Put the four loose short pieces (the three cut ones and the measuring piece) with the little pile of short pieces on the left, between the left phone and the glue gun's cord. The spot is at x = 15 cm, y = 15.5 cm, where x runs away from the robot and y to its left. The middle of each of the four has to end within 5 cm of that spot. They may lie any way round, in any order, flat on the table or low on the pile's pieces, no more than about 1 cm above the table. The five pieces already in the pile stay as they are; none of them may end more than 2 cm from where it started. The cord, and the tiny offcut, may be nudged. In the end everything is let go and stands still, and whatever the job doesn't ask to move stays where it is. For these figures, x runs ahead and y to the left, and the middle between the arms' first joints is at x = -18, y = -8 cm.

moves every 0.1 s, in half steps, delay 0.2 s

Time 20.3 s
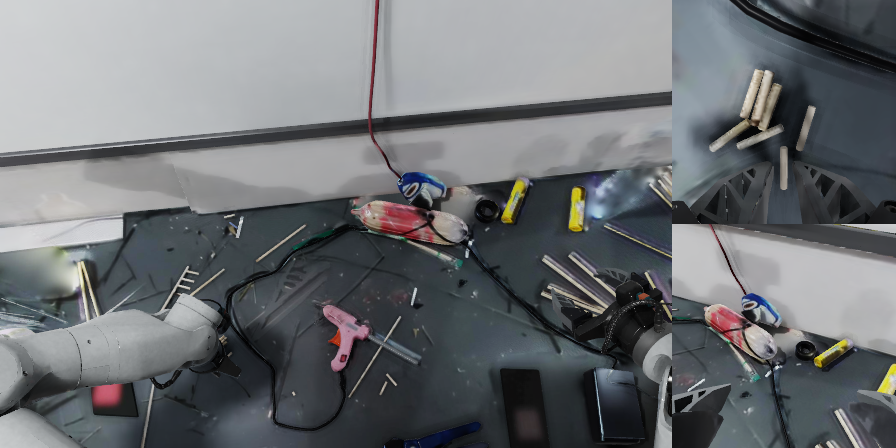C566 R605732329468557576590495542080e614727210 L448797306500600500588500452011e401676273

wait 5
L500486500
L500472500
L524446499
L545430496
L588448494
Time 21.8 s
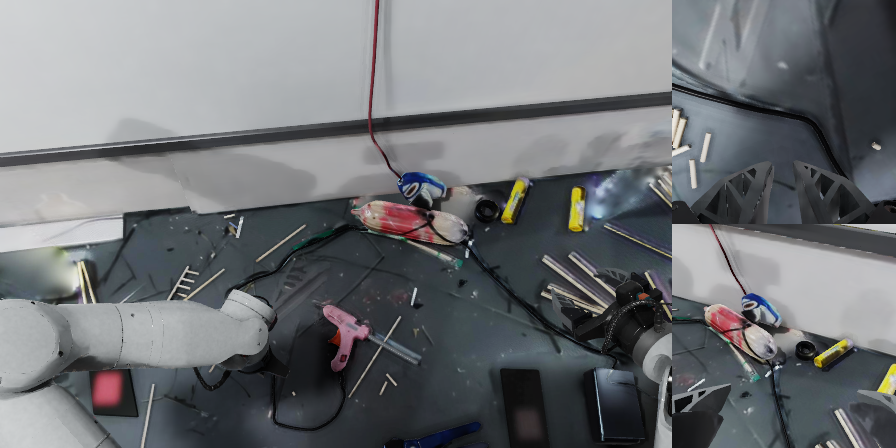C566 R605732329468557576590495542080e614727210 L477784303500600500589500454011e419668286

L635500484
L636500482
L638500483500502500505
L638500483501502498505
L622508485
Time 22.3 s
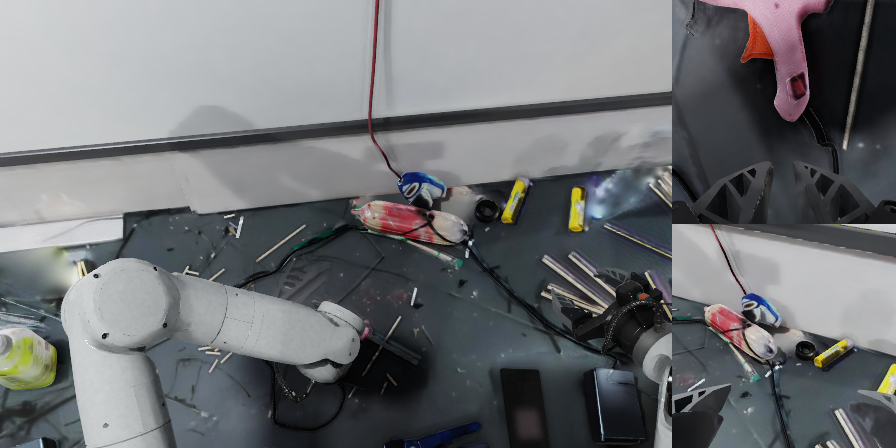C566 R605732329468557576590495542080e614727210 L511784299499600500588501453013e446672299

L606516486
L562526490
L528530494
L505520498
L501508496
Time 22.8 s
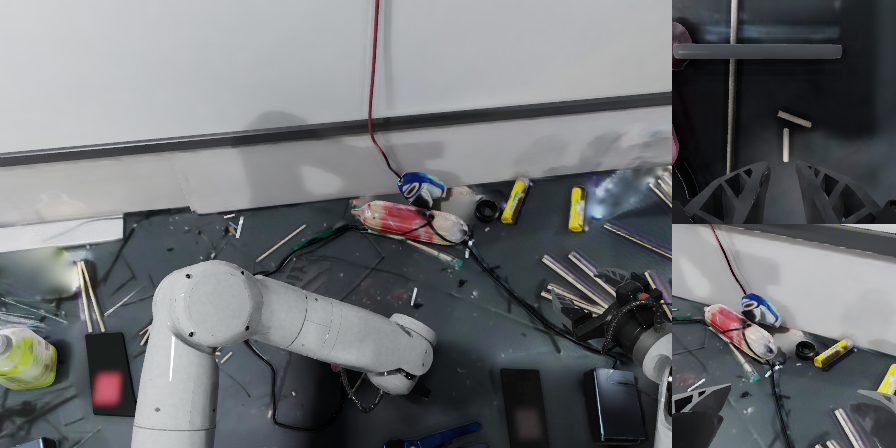C566 R605732329468557576590495542080e614727210 L532789296500600501588500452015e466678302

hold
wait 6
L500508500
L500516500497502501500
L499526497
L500534500
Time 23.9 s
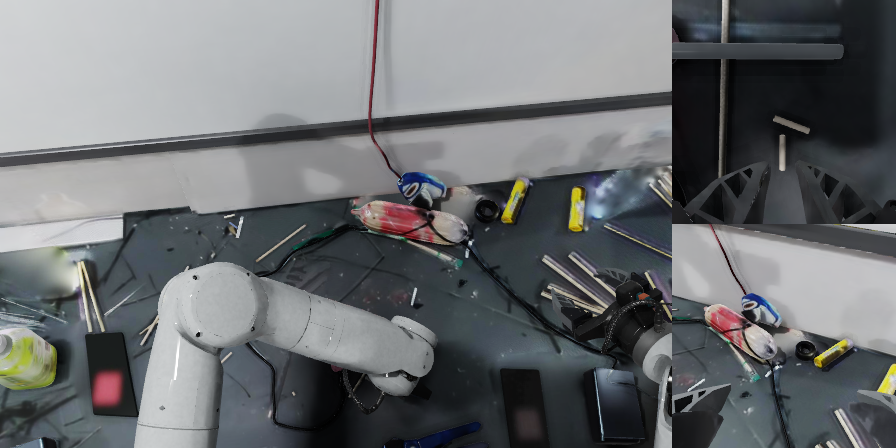C566 R605732329468557576590495542080e614727210 L532791296500600500588500452015e467681302

L499528497
L498518499
L500508500
L500506500
L500502500500500500484
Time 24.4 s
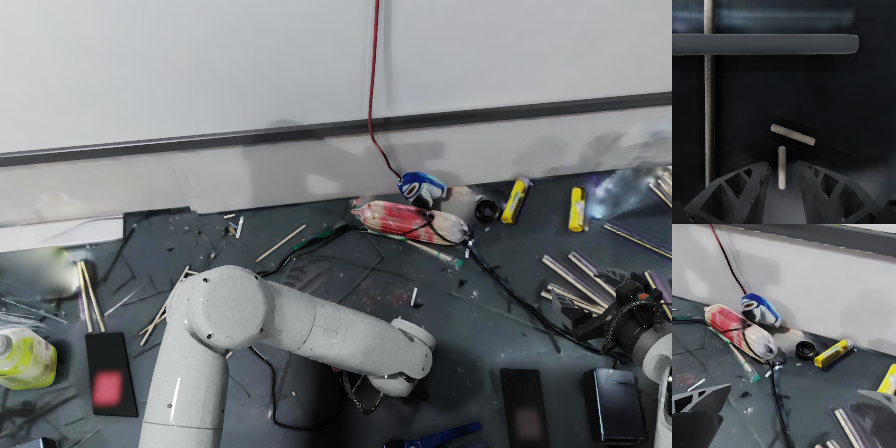C566 R605732329468557576590495542080e614727210 L532797296500600499588500452015e469684302

L498502499500500500484e505490498
L498500499502500501495e505490498
hold
hold
hold
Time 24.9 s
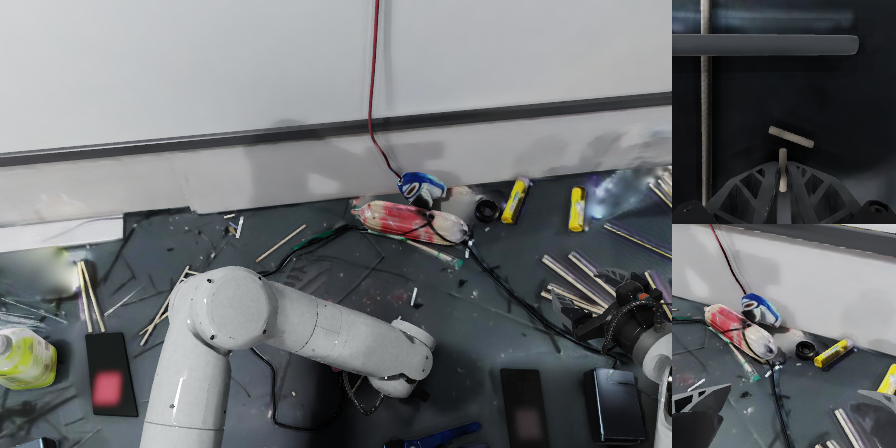C566 R605732329468557576590495542080e614727210 L532797296500600500588500452002e469683302

L498486499
L498472499
L501444503
L499424504
L491444507
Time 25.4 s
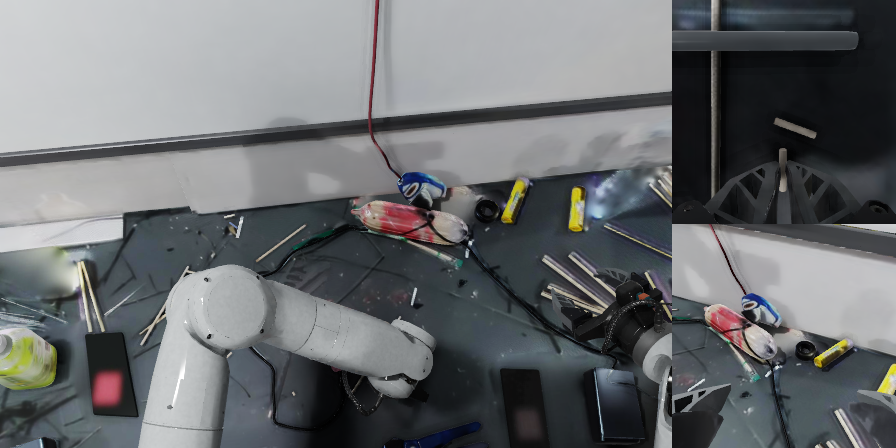C566 R605732329468557576590495542080e614727210 L531792295499600500588501452002e468681302

L482472508
L486490503e473502503
L497494501e484506502
L504498495
L503498497
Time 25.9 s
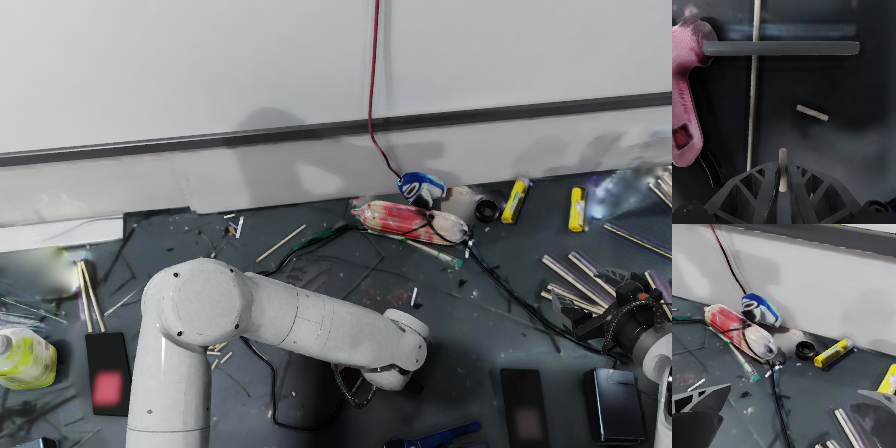C566 R605732329468557576590495542080e614727210 L528784297499600500588501452002e462675301

L503498499
L503498499
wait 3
L488500504498504499498
L476500508498508499498
L443500519500514500498
L418500524502520501498
L391500531502524501498
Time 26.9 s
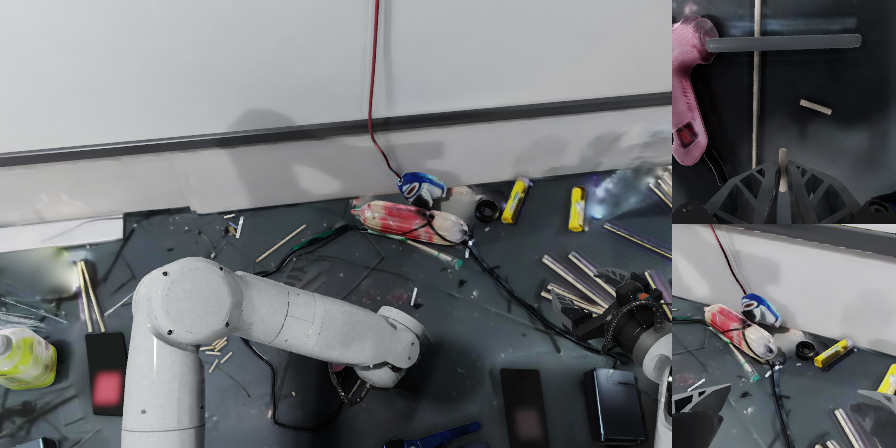C566 R605732329468557576590495542080e614727210 L523784298501600499584499446002e455675301

L378500532499528502498
L370502536499528502498e405470469
L371502534499530502498e407474462
L369500535501528503498
L372500532499526502498
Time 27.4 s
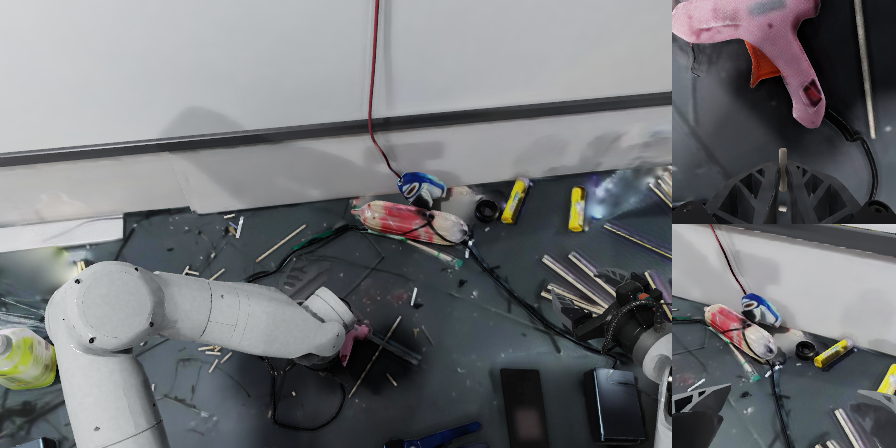C566 R605732329468557576590495542080e614727210 L493784307501600500565500424002e433670295

L374500531497528501498e420490445
L376500533500528500498e439476446
L368500537501526503498
L370504536499526502498
L392530529499520502498
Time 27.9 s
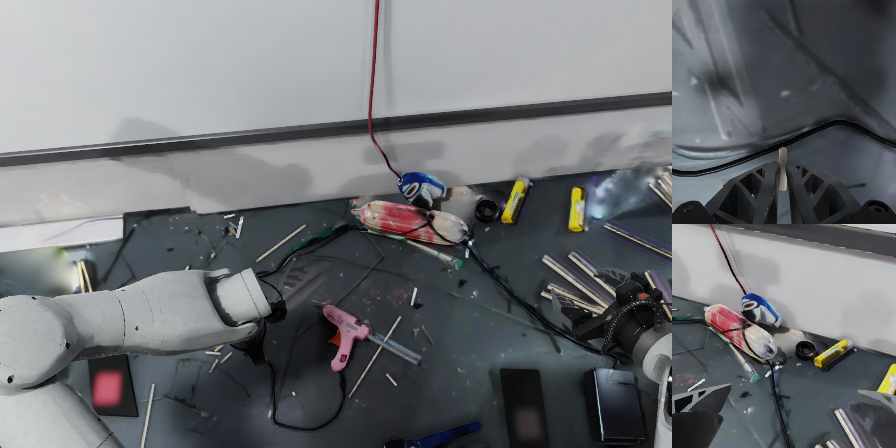C566 R605732329468557576590495542080e614727210 L462784316501600500540500409002e414668283

L413554524501516503498
L452556507499508502498
L479546498
L496530499
L500518500
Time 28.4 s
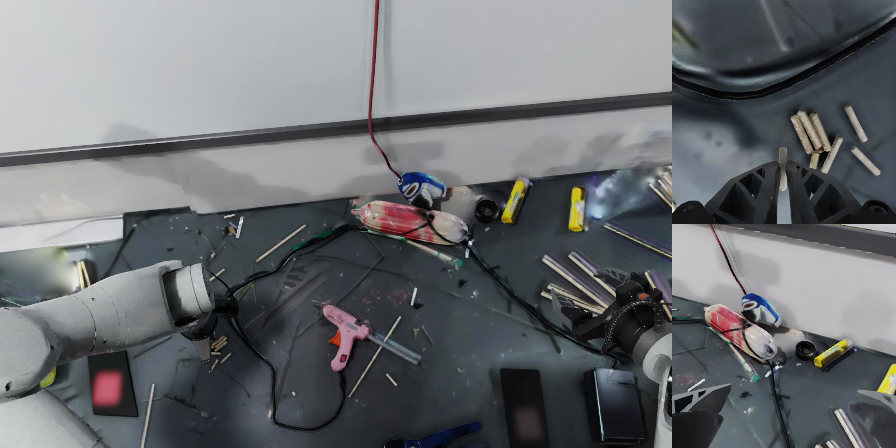C566 R605732329468557576590495542080e614727210 L445794321500600500529500404002e410669280

L501506503500500500514
L501502503500500500509
L501500503500500500505
hold
hold
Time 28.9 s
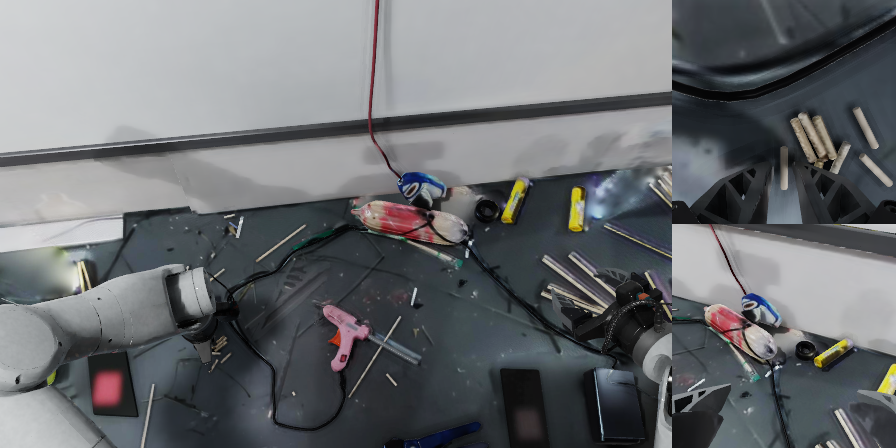C566 R605732329468557576590495542080e614727210 L444797320500600500529500404012e411670281

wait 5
L500486500
L500472500
L516448498500506500500
L531432491500512500500
L574448486502528501500
L609472480502542501500
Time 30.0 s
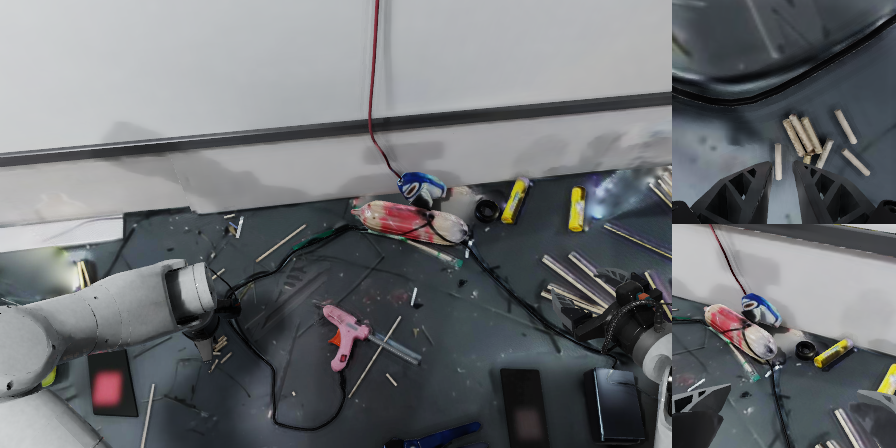C566 R605732329468557576590495542080e614727210 L448788319500600499525499403011e413667282

L625490471500546500500
L626498469500546500500e563508548
L626502469500546500500e570512546
L628502468501546498500
L626500469501546498500
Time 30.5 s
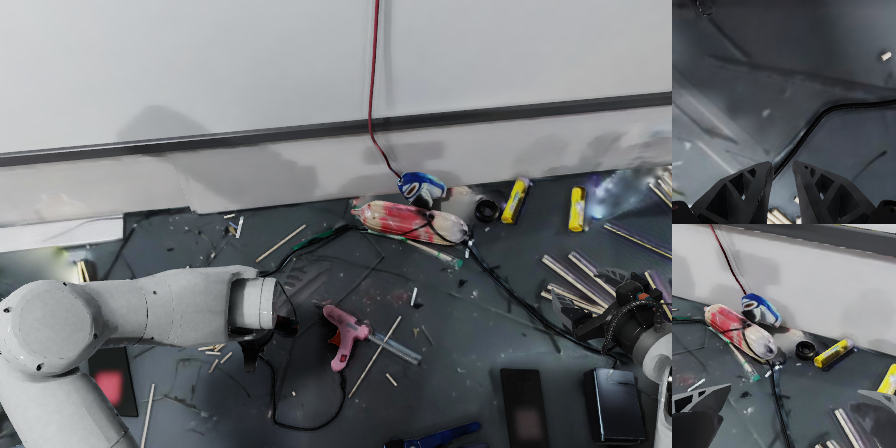C566 R605732329468557576590495542080e614727210 L478784313500600500486500401011e428663289

L627500470500544500500
L627500472500544500500
L626498474501546498500
L625498476501544498505
L625500476502544501505
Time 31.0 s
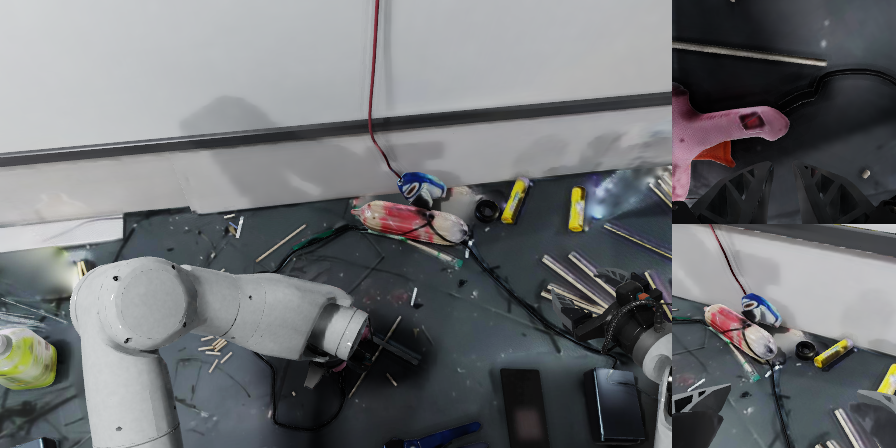C566 R605732329468557576590495542080e614727210 L511784305500600499447499415011e453665297

L609510478502538501500
L595518481501532498500e579532496
L552526492501518498500e542534501
L522528498
L501518503
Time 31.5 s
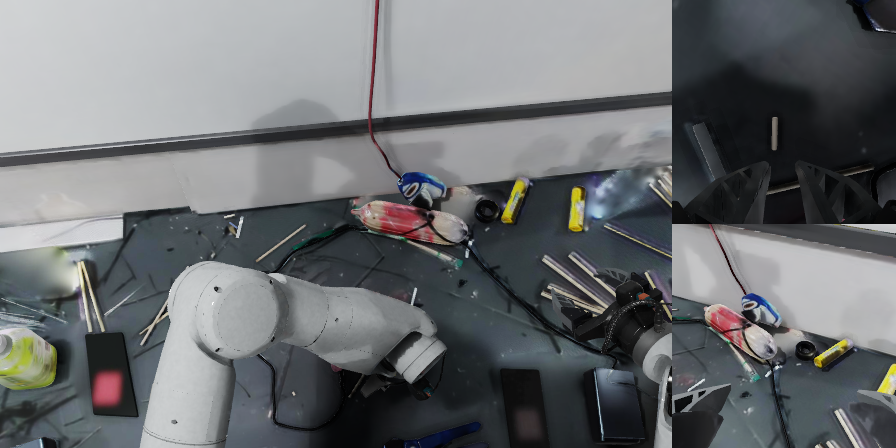C566 R605732329468557576590495542080e614727210 L536787300501600500424500435015e474669298

L499508502
L499502504
L497502503
L497502503
L497502503
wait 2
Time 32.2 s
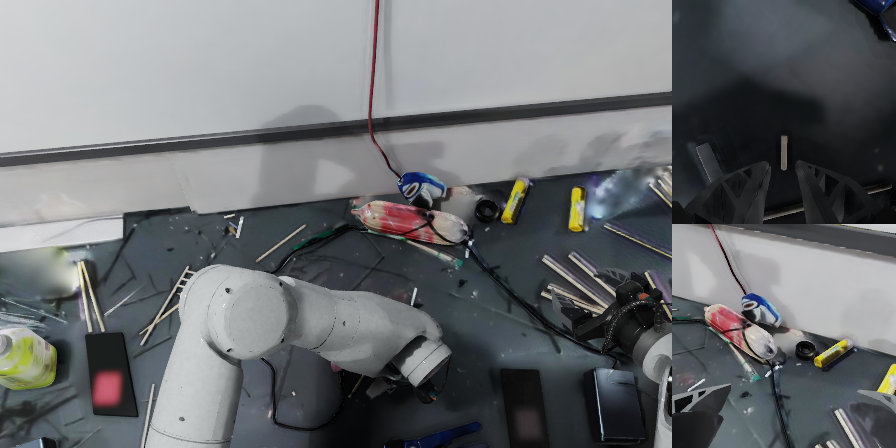C566 R605732329468557576590495542080e614727210 L536789300501600500424500435015e476672298

hold
L500508500
L498516499
L498528499
L500534500
L500526500
L500518500
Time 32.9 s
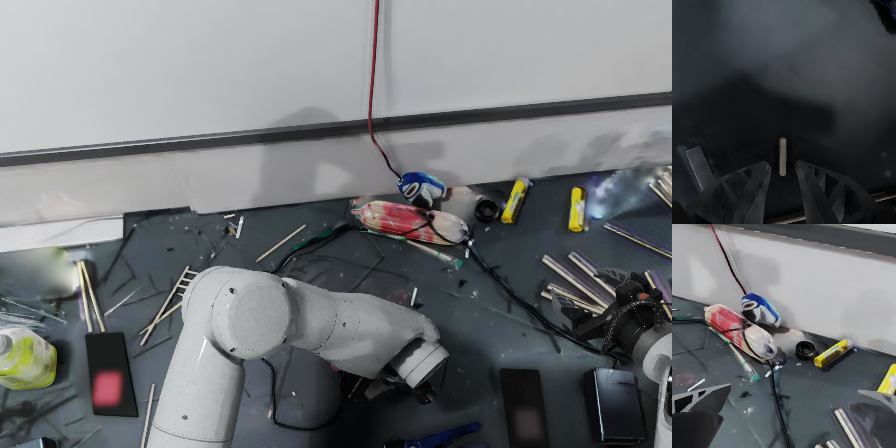C566 R605732329468557576590495542080e614727210 L536794300501600500424500435015e477674299

L502510501
L501506498
L502502501500502500484
L500502500499502502484
L500500500499500502495
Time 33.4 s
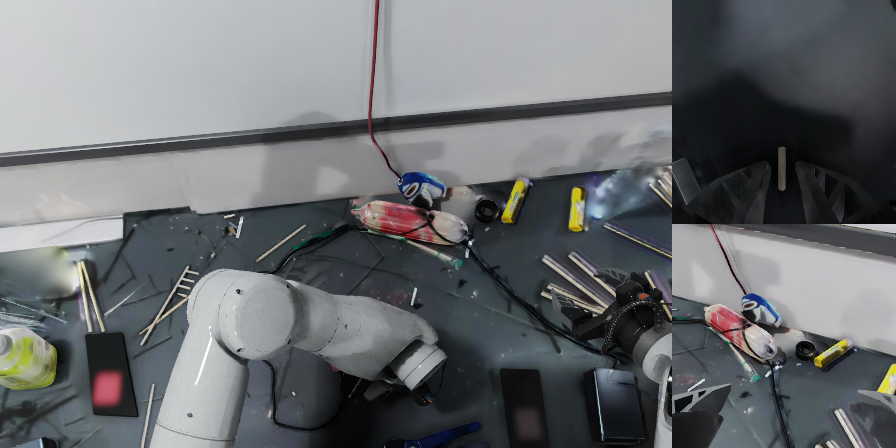C566 R605732329468557576590495542080e614727210 L536797300501600500424500435005e478677299

hold
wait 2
L501486498
L501472498
L499444502
L496424505
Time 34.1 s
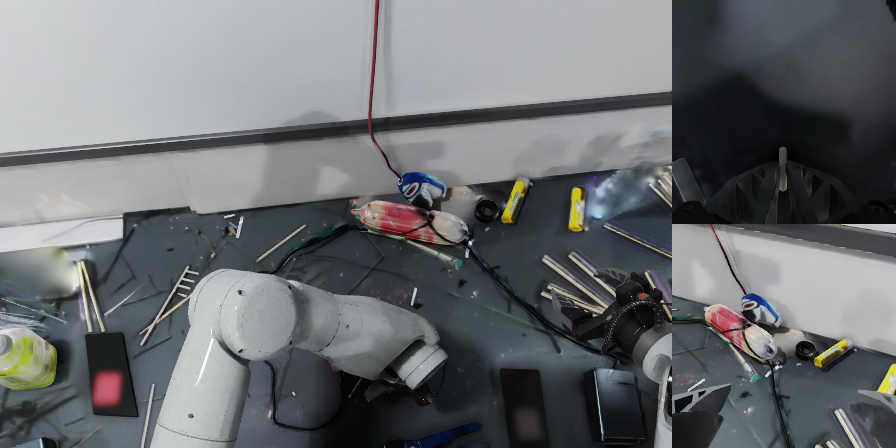C566 R605732329468557576590495542080e614727210 L535795300499600499424499435002e477675299

L487444506
L479472505
L484490502
L497496503
hold
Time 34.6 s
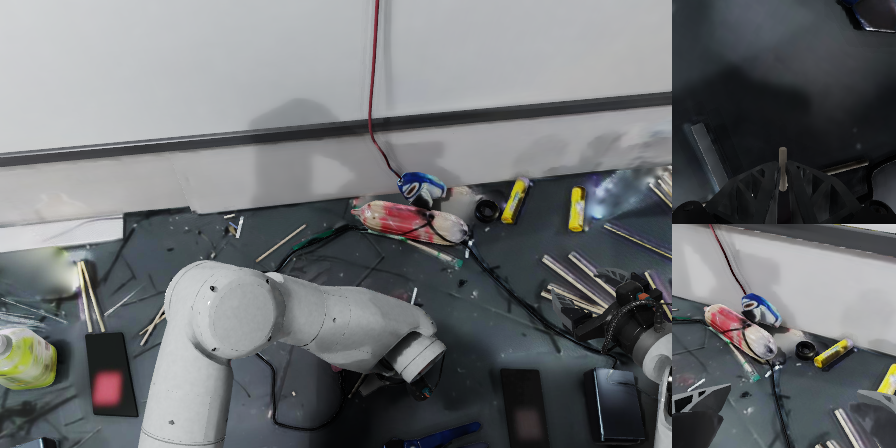C566 R605732329468557576590495542080e614727210 L532784300500600499424499435002e472667298

hold
L486498503
L473498504
L439498508502504501498
L413498509
L385500509500504500498
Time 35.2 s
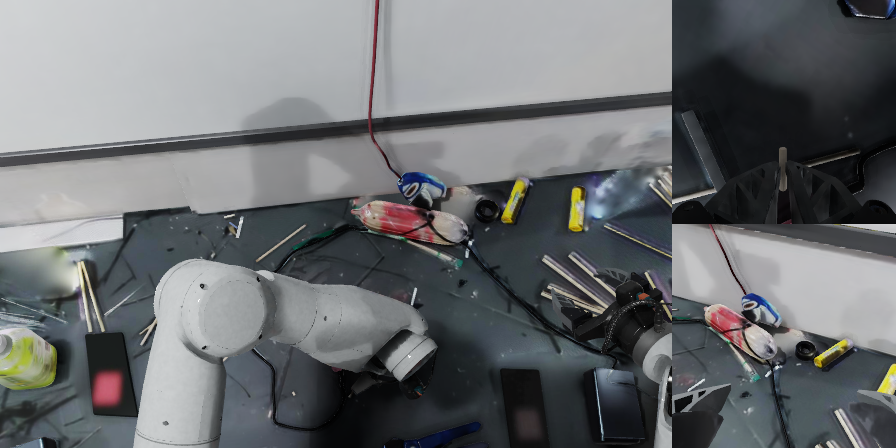C566 R605732329468557576590495542080e614727210 L526784301500600500423500437002e466665297

L372500508500506500498
L365500510499506502498
L367498511e394482474
L367498511500504500498e393486467
L369500507498504499498
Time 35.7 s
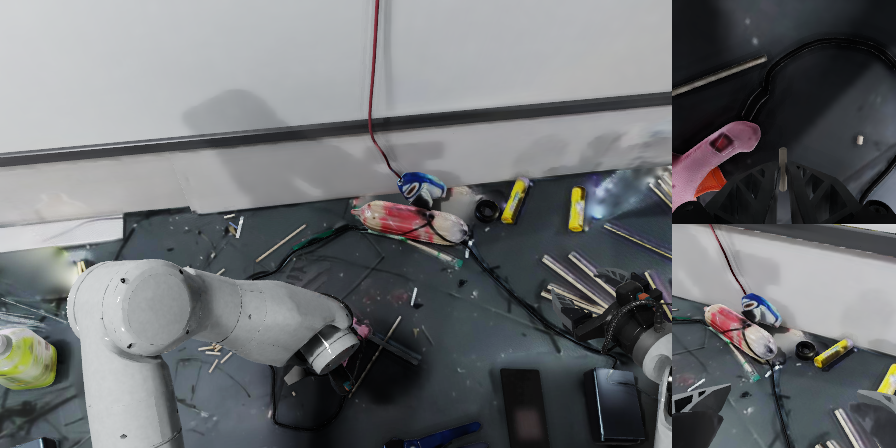C566 R605732329468557576590495542080e614727210 L495784305500600501419501441002e445658293

L365500510499504502498
L365500512499504502498
L367500511e413496443
L367500511502502501498e414504439
L391528509
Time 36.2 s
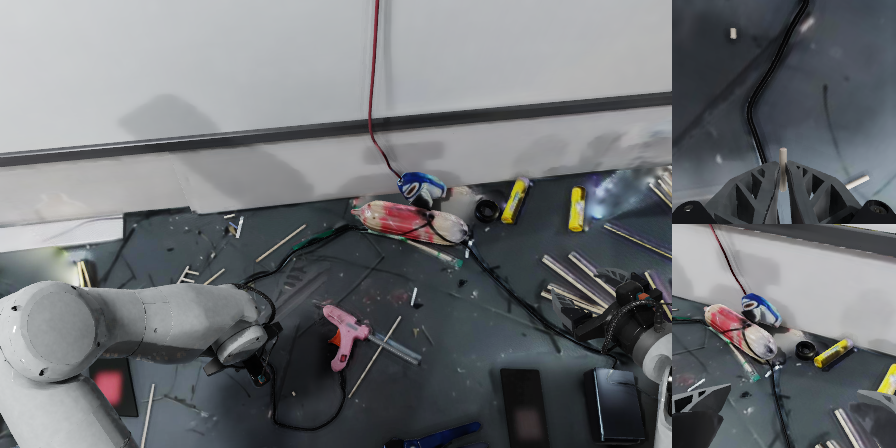C566 R605732329468557576590495542080e614727210 L461784307500600500416500446002e424655283

L410552510500500500498
L451554500
L482548497
L498532499
L502518501e495520507
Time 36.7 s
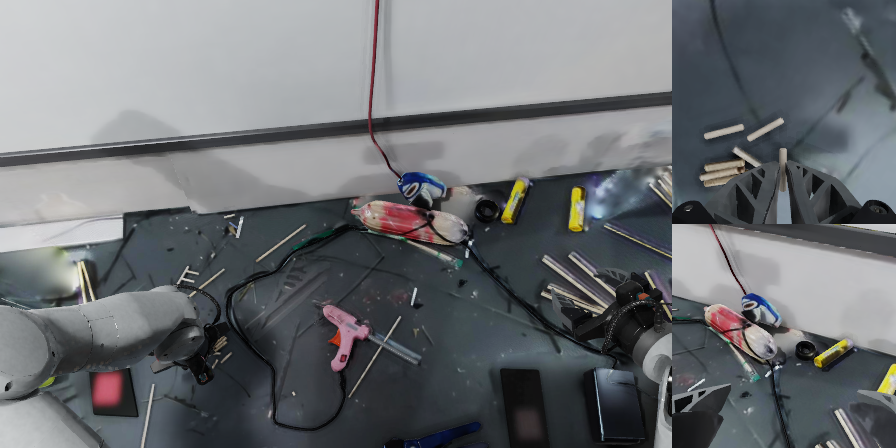C566 R605732329468557576590495542080e614727210 L443794309500600500415500447002e413660278

L503506503500502500514e494512500
L502502501500500500509
L501500503500500500505
hold
hold
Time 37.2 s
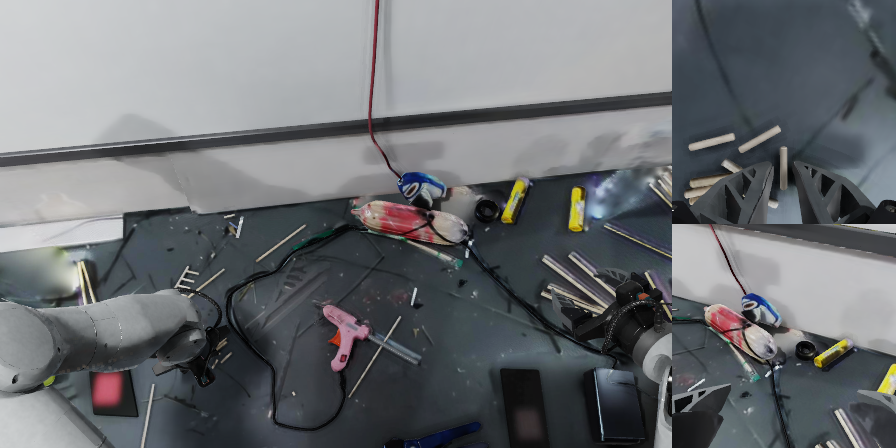C566 R605732329468557576590495542080e614727210 L443797309500600500415500447012e413663280

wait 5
L500486500
L500472500
L492442510502500501512
L481418516502500501512
L471410530503498499526
L465412534503498499520e476468441
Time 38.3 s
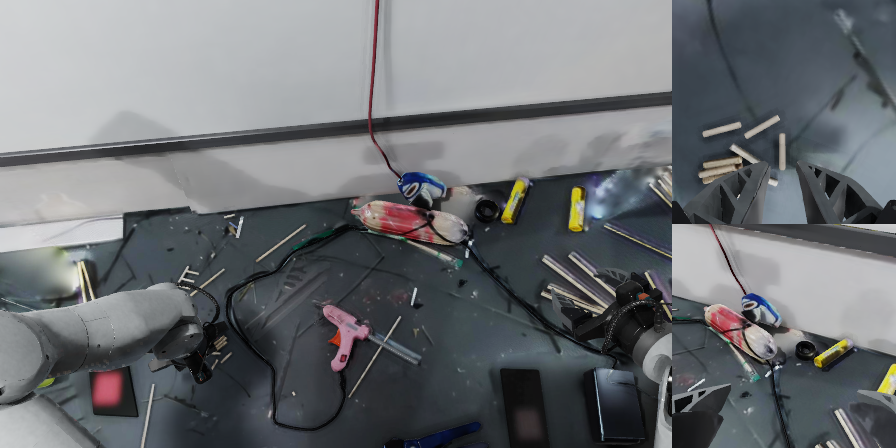C566 R605732329468557576590495542080e614727210 L441786310500600499415499448022e411658275

L471436530504498501517e481482456
L485458522504498500508
L495480509
L496494505
hold
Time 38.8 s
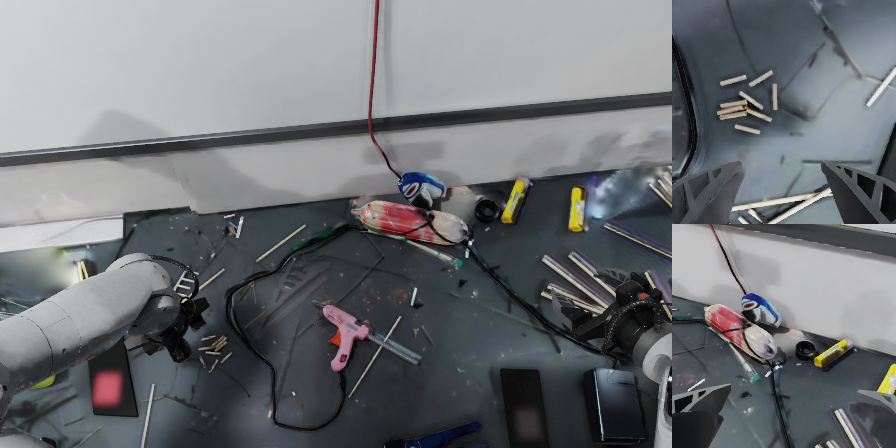C566 R605732329468557576590495542080e614727210 L436772315500600500415500448048e408652265

hold
hold
hold
hold
hold
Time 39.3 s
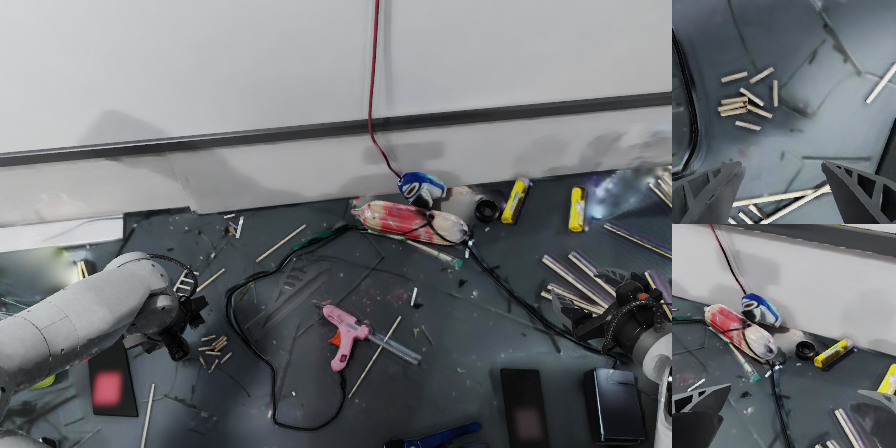C566 R605732329468557576590495542080e614727210 L436772315500600500415500447048e408652265

hold
hold
hold
hold
hold
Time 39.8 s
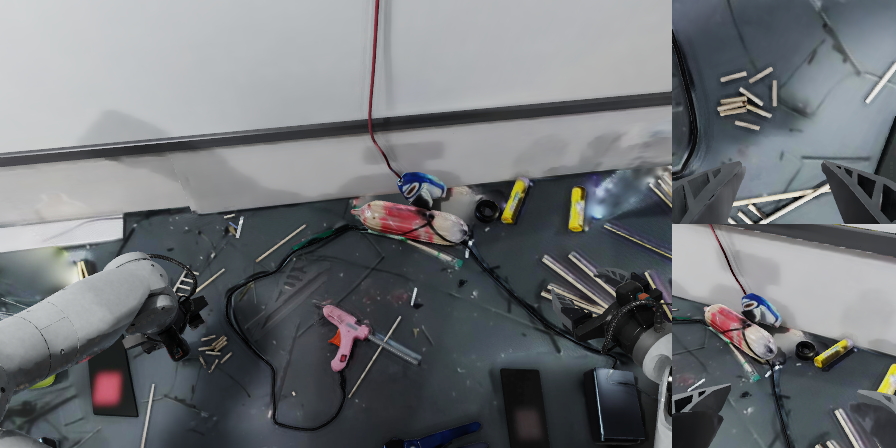C566 R605732329468557576590495542080e614727210 L436772315500600500415500447048e408652265

hold
hold
hold
hold
hold
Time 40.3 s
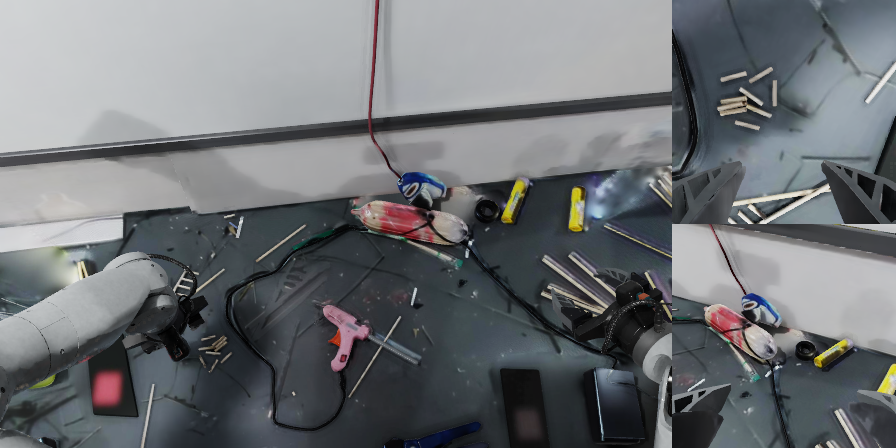C566 R605732329468557576590495542080e614727210 L436772315500600500415500447048e408652265

done
